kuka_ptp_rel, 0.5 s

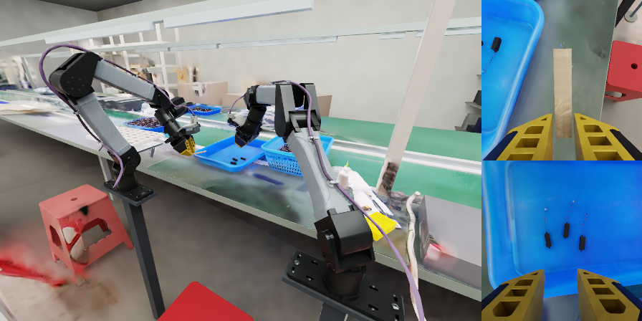R joints 47 142 138 -59 -12 -35, 376 98 106, 15 47 -87, 99 -12 11, 28. L joints -5 69 41 -49 35 66, 209 236 98, 14 -58 -80, -97 -25 1, 15. Camera -337 -324 397, 78 47 -40, 52 -86 0

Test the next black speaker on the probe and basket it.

R: PTP_REL {A1 0.67, A2 1.22, A3 -1.22, A4 2.14, A5 -0.23, A6 -0.39}
R: GRIP(28.6)
L: GRIP(0.0)
